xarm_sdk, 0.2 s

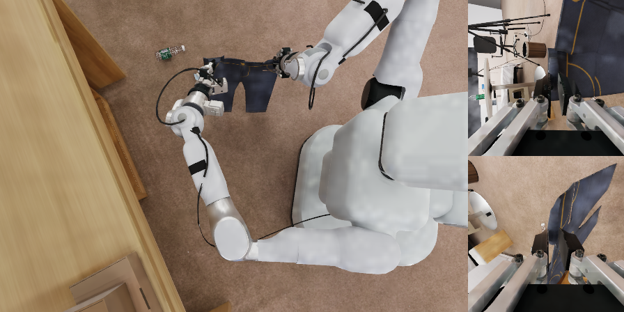R 318 -352 556, 32 -46 -83, -18 83 -53, 12. L 525 -307 555, -2 -90 -43, -9 43 -90, 11. Camera 363 163 1441, 3 -17 -98, -98 -19 0
right.set_servo_cartesian([317.7, -351.9, 555.7, -147.5, 10.4, -161.1])
right.set_gripper_position(102)
left.set_servo_cartesian([525.2, -307.1, 554.8, -115.5, -5.3, -179.0])
left.set_gripper_position(98)

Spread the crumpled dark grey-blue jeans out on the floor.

right.set_servo_cartesian([317.7, -351.6, 555.4, -147.6, 10.4, -161.1])
right.set_gripper_position(0)
left.set_servo_cartesian([525.2, -307.1, 554.6, -115.5, -5.3, -179.0])
left.set_gripper_position(0)
